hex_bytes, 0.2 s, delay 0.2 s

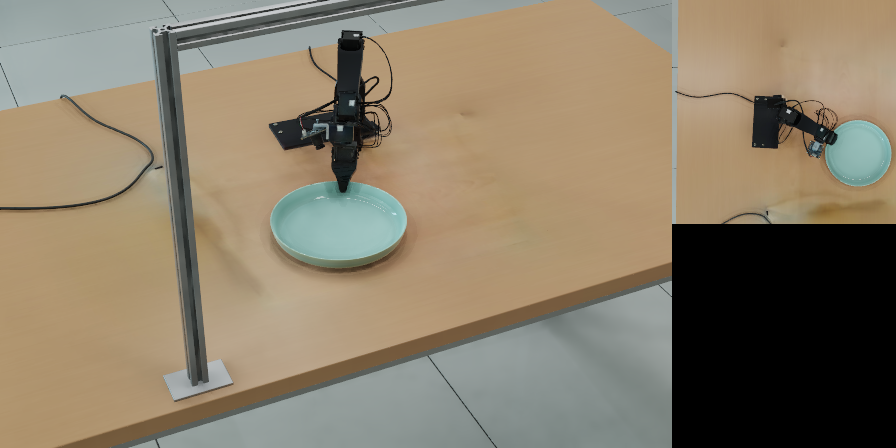R 8 857 1297, -3 93 -36, -9 -37 -93, 22. Camera 880, 0 58 81, 100 0 0

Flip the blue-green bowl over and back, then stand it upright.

8038197FE7B2800801FFF
